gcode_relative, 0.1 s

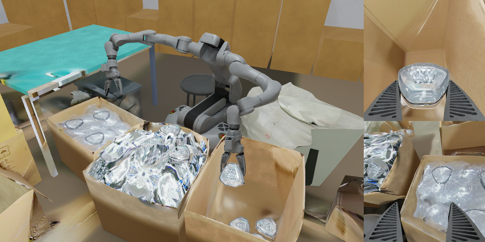R 556 -424 622, 40 44 -81, 36 -88 -30, 119. L 504 557 479, 36 31 -88, 29 -93 -21, 114. Camera 1476 1079 1552, -61 -56 -56, -68 73 0

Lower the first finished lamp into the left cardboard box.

T1 G91 G1 X-0.1 Y-10.3 Z-9.4 A-1.0 B0.4 C-0.4 S120.0
T2 G91 G1 X2.8 Y7.9 Z-11.2 A0.0 B1.3 C1.1 S73.9
